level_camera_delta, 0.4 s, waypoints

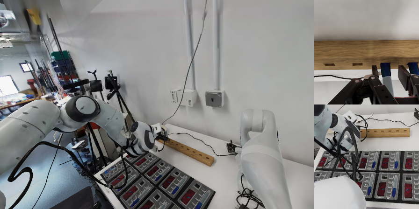R -23 593 836, 50 69 52, -72 0 70, 37. Camera 644, -5 34 94, 99 16 0

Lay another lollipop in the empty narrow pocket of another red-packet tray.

R498500498500500500500
